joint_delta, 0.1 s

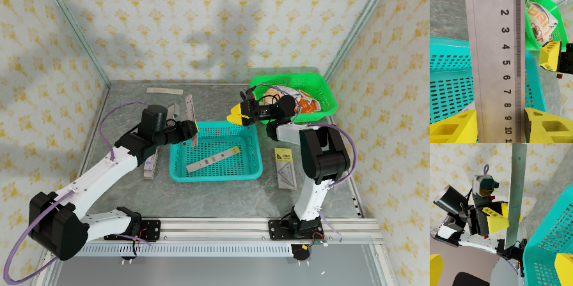R joints 11 111 60 74 -84 91, 355 -63 241, -11 99 4, 37 8 -93, 93. L joints -25 71 54 -17 17 -44, 311 83 213, 56 -62 -55, -13 -72 68, 34. Camera -112 3 855, 50 -1 -87, 0 -100 0

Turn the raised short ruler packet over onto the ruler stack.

R501505495493499492499 L520534572287464594494
